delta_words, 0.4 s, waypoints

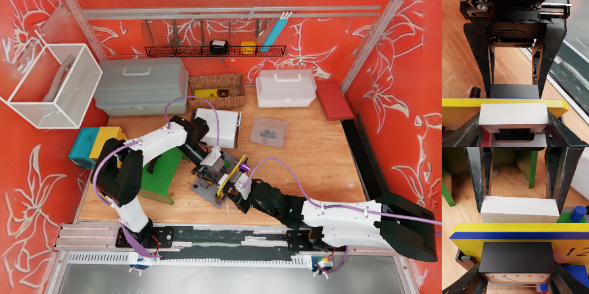R 18 745 270, -74 45 50, 56 0 83, 46. L -15 711 295, 68 52 -52, -57 -7 -82, 46. Camera 845, -2 86 51, 100 2 0

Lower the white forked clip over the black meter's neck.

R tipaway 0 close 46 L down 15 near 1 tipaway 2 tipright 1 close 2
